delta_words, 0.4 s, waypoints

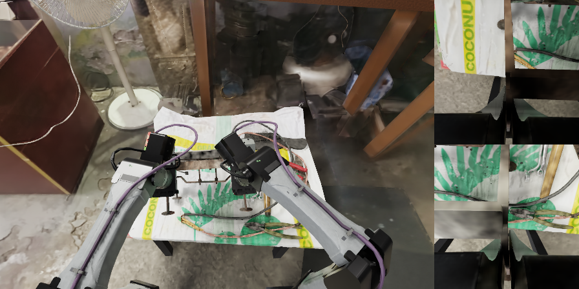R 68 638 330, 0 89 46, 100 -4 6, 4. L -160 639 324, -2 89 46, 100 0 5, 4. Camera 854, -1 78 62, 100 2 0

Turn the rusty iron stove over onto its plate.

R left 7 up 11 away 118 tipnear 1 cw 1 tipleft 2 close 4 L left 3 up 9 away 120 tipnear 1 cw 1 close 4
